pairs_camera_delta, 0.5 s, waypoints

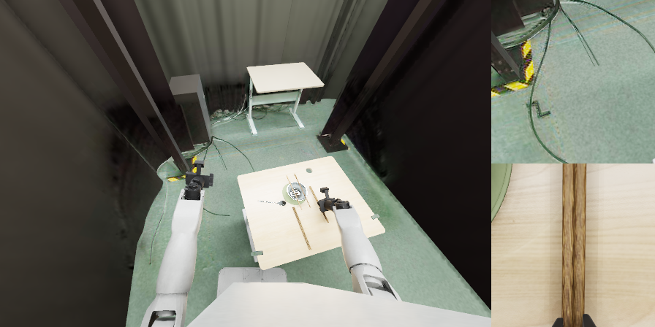R 477 256 1002, -12 12 99, 98 -17 14, 10. L -238 61 841, -10 -30 95, 99 9 13, 89. Base. Camera 999, 1 -57 -82

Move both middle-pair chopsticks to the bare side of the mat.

R: position x=+11 y=-38 z=+18 rotation rx=+1.1 ry=+0.0 rz=-0.1 grip=-10 | L: position x=+0 y=+0 z=+0 grip=-1 | base forward=+0 left=+0 turn_left=+0.0
